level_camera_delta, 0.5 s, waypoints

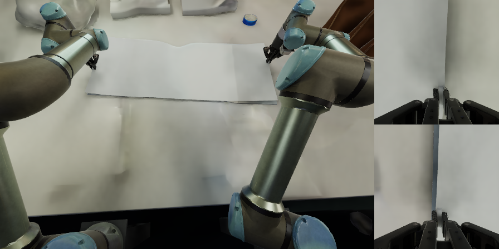R 484 693 782, 0 99 13, -100 -1 1, 9. L -485 695 706, 0 99 14, -100 0 1, 9. Camera 743, 2 89 46, 100 -3 0

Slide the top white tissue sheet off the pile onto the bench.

R482408433500499499491 L513408424500500500491
